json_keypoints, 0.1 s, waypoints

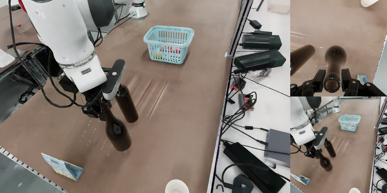R 591 -402 318, -1 1 -100, 22 -98 -1, 30. Camera 888 -614 742, -34 56 -75, 91 41 -11
{"arm": {"points": [592.6, -403.1, 438.1, 585.7, -377.2, 318.5, 596.5, -426.0, 317.7]}}

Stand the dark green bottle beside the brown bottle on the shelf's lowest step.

{"arm": {"points": [585.9, -394.9, 421.3, 583.5, -384.4, 301.3, 587.2, -404.1, 301.2]}}
